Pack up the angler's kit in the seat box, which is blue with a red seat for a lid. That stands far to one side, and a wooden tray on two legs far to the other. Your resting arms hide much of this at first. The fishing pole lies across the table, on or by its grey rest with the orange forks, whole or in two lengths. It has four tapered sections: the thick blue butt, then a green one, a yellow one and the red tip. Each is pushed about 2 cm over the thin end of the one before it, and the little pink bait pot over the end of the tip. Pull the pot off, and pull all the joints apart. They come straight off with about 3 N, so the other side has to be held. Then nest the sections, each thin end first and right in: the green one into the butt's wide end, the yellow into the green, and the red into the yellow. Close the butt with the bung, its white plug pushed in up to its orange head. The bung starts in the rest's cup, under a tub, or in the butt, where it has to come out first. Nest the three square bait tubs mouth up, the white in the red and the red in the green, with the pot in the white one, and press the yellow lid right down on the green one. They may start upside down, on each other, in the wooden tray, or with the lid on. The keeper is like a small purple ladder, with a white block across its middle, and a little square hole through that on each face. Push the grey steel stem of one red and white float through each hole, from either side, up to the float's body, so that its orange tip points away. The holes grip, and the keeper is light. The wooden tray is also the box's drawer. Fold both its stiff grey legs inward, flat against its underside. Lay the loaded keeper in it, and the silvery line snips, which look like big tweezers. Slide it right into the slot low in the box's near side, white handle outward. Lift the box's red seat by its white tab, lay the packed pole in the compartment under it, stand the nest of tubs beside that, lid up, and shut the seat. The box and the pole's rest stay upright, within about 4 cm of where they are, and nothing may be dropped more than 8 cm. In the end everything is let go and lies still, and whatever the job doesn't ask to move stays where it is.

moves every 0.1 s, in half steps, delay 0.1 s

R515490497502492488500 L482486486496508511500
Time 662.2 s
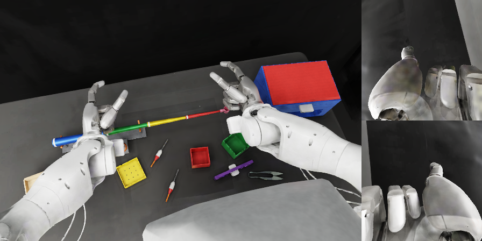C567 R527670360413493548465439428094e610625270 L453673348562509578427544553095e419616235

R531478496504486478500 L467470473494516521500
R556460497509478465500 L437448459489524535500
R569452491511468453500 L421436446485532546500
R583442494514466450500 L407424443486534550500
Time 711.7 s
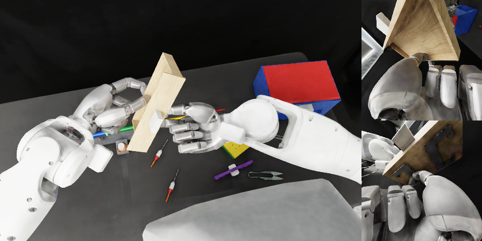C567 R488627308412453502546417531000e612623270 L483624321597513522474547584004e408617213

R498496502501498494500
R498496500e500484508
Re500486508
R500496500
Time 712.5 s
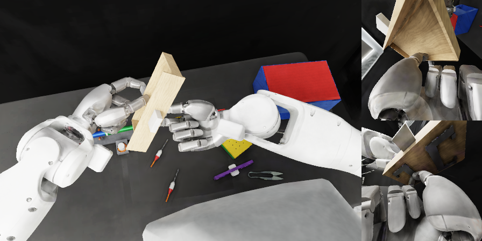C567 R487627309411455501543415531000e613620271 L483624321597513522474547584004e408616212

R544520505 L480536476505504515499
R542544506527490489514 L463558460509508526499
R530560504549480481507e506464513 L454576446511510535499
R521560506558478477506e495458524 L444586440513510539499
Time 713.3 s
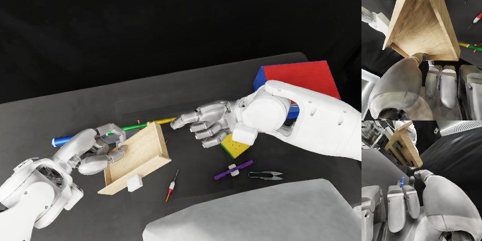C567 R498646310409489460520404481007e614612274 L467653300584552515471520594004e402606198

R515558505562476475508e488460520 L448590441510512541499
R515552509562476477508 L478594477497516546499
R513556505562478477505 L508596510484520552499
R513556505560478477506 L546566554472518539499
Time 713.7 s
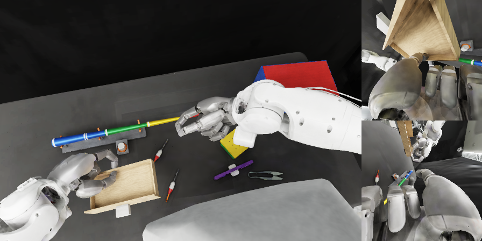C567 R501661311421533448510424436017e611606277 L460677292558581503479511597004e404608201

R513552505555478478505 L569540583462512529499
R509540504542484484505 L584526592462512525499e570554652
R507528504531490490500 L586524592462510525499e589532660
R504516503515494495500 L582520593464510526499
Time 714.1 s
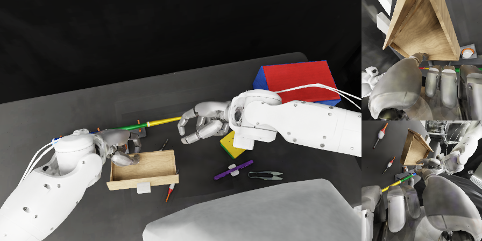C567 R503670312433559454512448416023e610604279 L474687310538588472481537591004e418619227

R502504500e497490504 L581520587465510522499
L565514566473508515499
L552506545482508511499
L524504523493504507499e545476539
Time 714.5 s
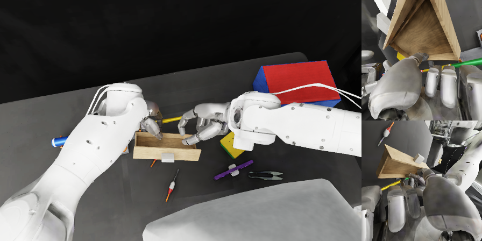C567 R504670312434560454512449415023e610603279 L486691323525584453480552583004e438620249

L511496506e506484513
L497498504
hold
hold
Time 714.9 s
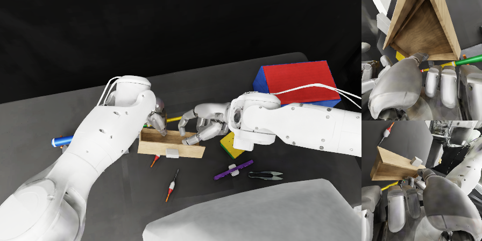C567 R504670312434560454512449415023e609604279 L488691325523584451480553582004e443617254

hold
R489510494
R480520486500502502500
R479522484
R479520484
R482516486
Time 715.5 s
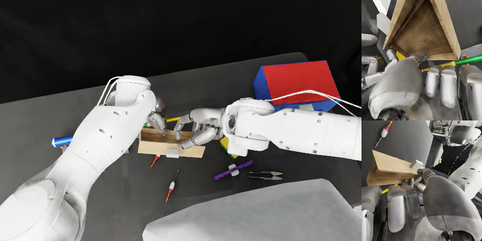C567 R499674309433559455512449415023e607606280 L488691325523584451480553582004e443617254

R486514489
R493508495500502500476
R498504498500502500476
hold
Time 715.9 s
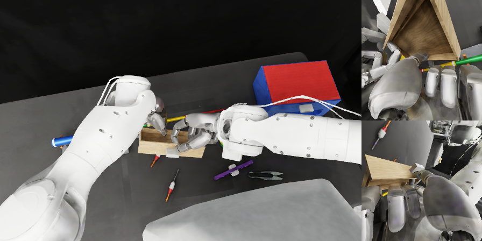C567 R497676308432559456511449415003e606607280 L488691325523584451480553582004e443617254

hold
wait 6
L500500500500500500528
L500500500500500500528
L500500500500500500517
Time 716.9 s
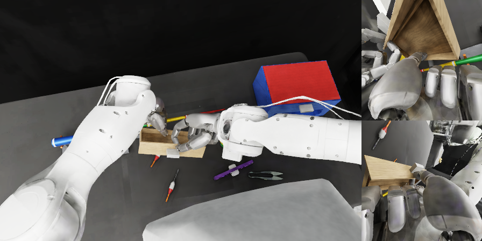C567 R498676308432559456511449415002e606607280 L488691325523584451480553582017e443617254

hold
hold
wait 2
L496480511
L489460522
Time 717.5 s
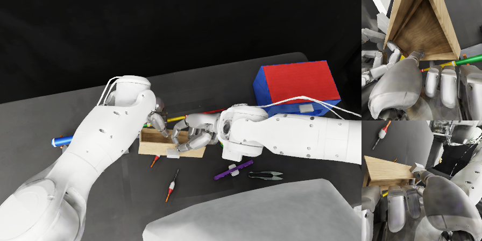C567 R498676308432559456511449415002e606607280 L488690325523584451480553582026e442617254

R510510492 L493432507514510501500
R520520483504498501500 L496412489526522501500
R551512490514496501500 L490408466538532503500e399436462
R578502497523496498500 L498408447548540505500e394426449
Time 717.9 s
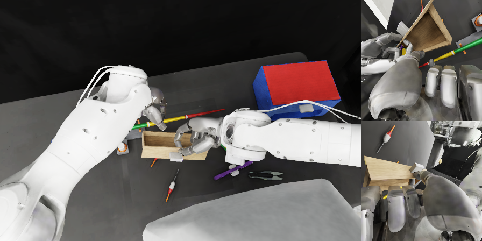C567 R503679305433561457513453413002e611607277 L488672323515592465494536593026e431609249

R605496506531496500500 L495428444542548502500
R623492508535494501500 L497450444536556501500
R629492509537494499500 L498472447529560500500
R631492507539494499500 L500488447523564498500
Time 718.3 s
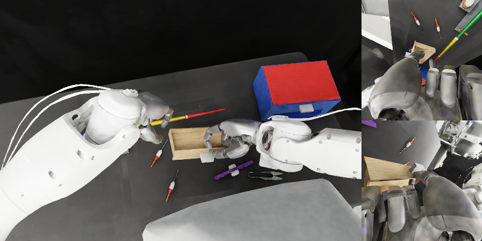C567 R527677306436571471518477404002e627602265 L488660311505599489535509593026e415599239

R629500507533496498500 L502496449521564498500
R627506507527498497500 L501498451518564500500
R625520508522502494500 L501502451518564500500
R623534508516504493500 L504504450518564500500
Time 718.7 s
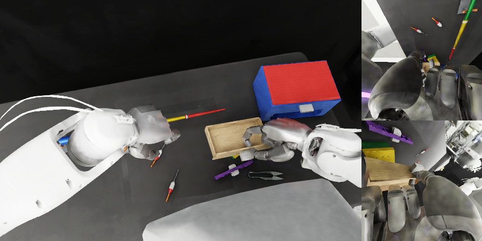C567 R555679308438577485520498402002e639599250 L489660300504600503576495565026e411594235

R619546505508506491500 L504522450514566501500e498474502
R617552507502510490500 L504542450512568502500e509474518
R613554508502510490500 L503570456506564503500
R611554505502508490500 L504598458499560506500
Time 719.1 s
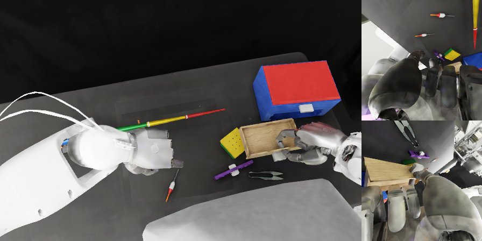C567 R580690309443582492515501401002e642598243 L490669289506599509598493520026e413591238

R605552504500508490500 L506612458495554507500
R601552506500508490500 L507612467493550507500
R560552504501506494500 L508610471493546507500e590512579
R526554501 L508610471493546507500
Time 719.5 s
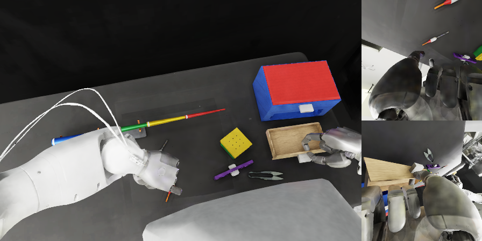C567 R600701310448586496509501400002e641600244 L490694281502600502598498483026e426593251

R506540499 L509578477495534505500
R500528498 L506556479497524504500
R500512500500500500521 L502528490498512502500e533508517
R500504500500500500521 L503508494e518496510
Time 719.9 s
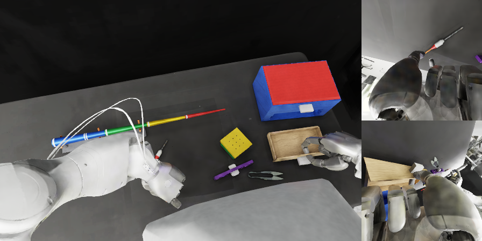C567 R601707310449586496509501400004e639603249 L491707278500600499594500465026e437598258

R500500500500500500514
hold
hold
hold
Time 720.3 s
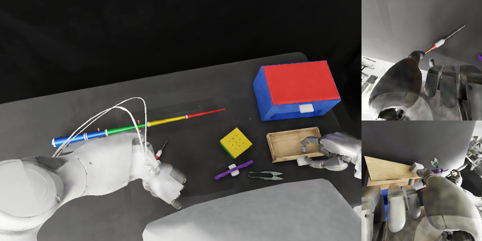C567 R601707310449586496509500400019e640602248 L491707277500600499593500464026e439599259

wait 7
R498476500 L502514500502498500494
R498450500 L502528498502496498494
R456456493503494494500 L501532496500496498495
R414470483504490491500 L503532496500496500500e534504515
R390484476504486489505 L503524496e541492520
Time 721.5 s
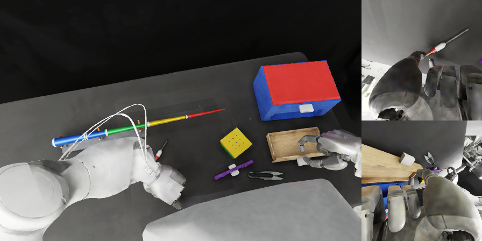C567 R594700308451587495512501401019e642600244 L491713277500600500595500468020e441601259

R383496475503484486505 L504514503
R377504474502484488500 L500508500500502500482
R375508473504484489500 L500504498500500500482
R373514471503484486500 Le528482514
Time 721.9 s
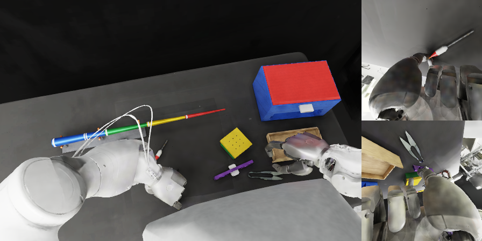C567 R565700302462592492525502403023e637601252 L492716277500600500595500468001e447601262

R375518471503484486500 Le533480517
R376520469504482489500
R378522470502482490500
R409516476502488492500
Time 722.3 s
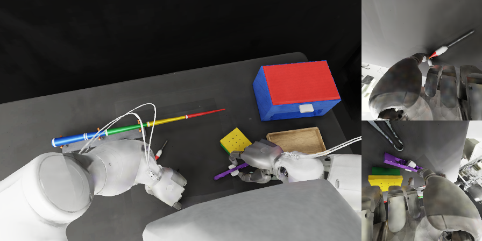C567 R542703297471595491535501406023e628606264 L492716277500600500595500468001e449599263

R436510483501492494500
R469506492 Le515490507
R493502496e498508498 Le513492505
hold
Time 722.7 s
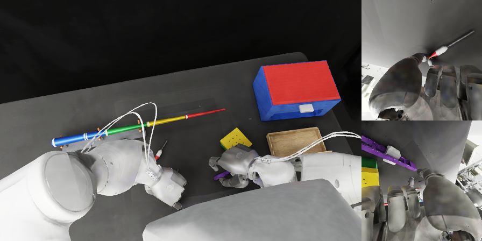C567 R531705295475596490540501408023e619609271 L492716277500600500595500468001e451599264

hold
hold
hold
hold
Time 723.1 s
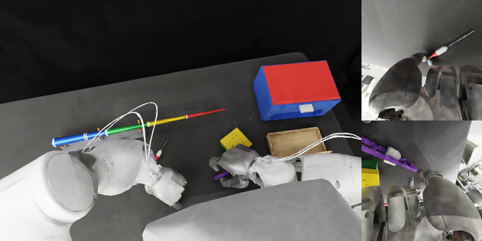C567 R531705295475596490540500408023e619610271 L492716277500600500595500468001e451598264

hold
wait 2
R498514498
R496530497
R497534495
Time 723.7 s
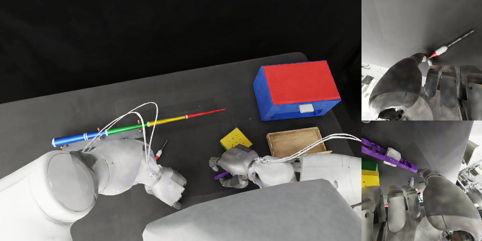C567 R531707295475596490539501408023e618611271 L492716277500600500595500468001e451598264

R497532493
R497524495
R498518498
R500510500500500500476
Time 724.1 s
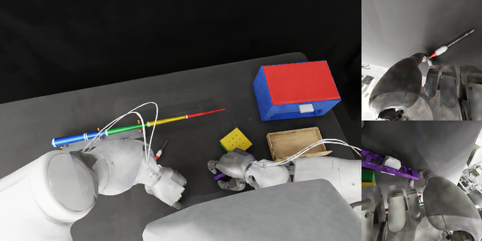C567 R530714294475596490540501408023e616614272 L492716277500600500595500468001e451598264

R500502500500500500476
hold
hold
hold
